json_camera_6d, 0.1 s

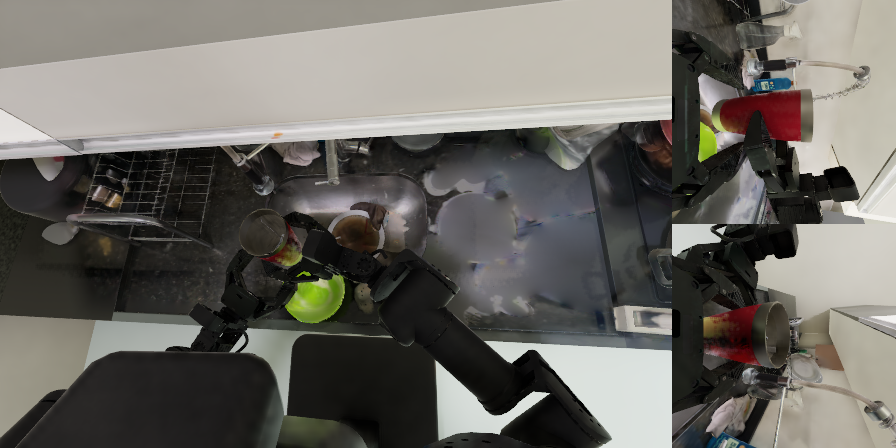R -146 33 734, -85 -21 49, 35 -91 22, 82. L -119 54 763, 54 -81 23, 83 47 -31, 95. Camera 876, -18 -30 -94
{"right": {"position": [-0.146, 0.033, 0.734], "rotation": [-0.397, -0.360, -0.844, 0.355, -0.909, 0.220], "gripper": 0.082}, "left": {"position": [-0.119, 0.054, 0.763], "rotation": [-0.143, -0.357, -0.923, 0.828, 0.468, -0.309], "gripper": 0.095}}

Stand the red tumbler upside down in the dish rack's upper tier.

{"right": {"position": [-0.146, 0.033, 0.734], "rotation": [-0.398, -0.359, -0.844, 0.356, -0.908, 0.219], "gripper": 0.064}, "left": {"position": [-0.112, 0.045, 0.765], "rotation": [-0.144, -0.357, -0.923, 0.829, 0.466, -0.310], "gripper": 0.095}}
